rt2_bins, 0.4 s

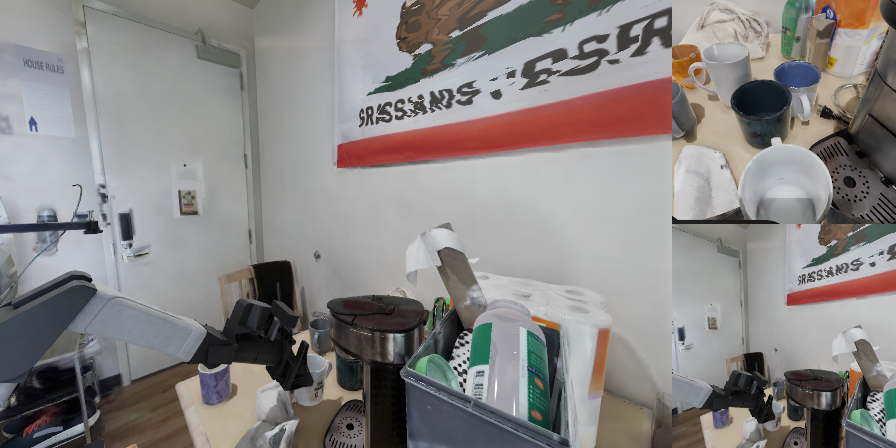R 575 50 122, 89 -6 -45, -7 -100 -1, 69. Camera 276 -463 562, 62 77 -13, 78 -63 -1

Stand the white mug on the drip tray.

0 134 101 110 128 128 126 159
